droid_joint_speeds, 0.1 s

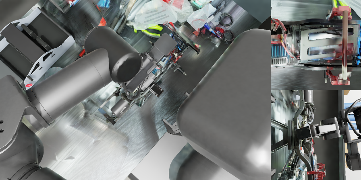R joints 32 -21 54 -86 23 -40 -70, 129 -52 100, 100 2 0, 2 -100 0, 106. L joints 99 165 77 -112 95 67 24, 244 -54 113, -1 -20 -98, -100 3 0, 106. Camera 138 107 898, 13 -14 -98, -74 -67 0

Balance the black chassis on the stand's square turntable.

[0.00, 0.00, 0.00, 0.00, 0.00, 0.00, 0.00, 0.00, -0.47, -0.21, 0.38, -0.36, 0.86, 0.26, 0.33, 0.01]
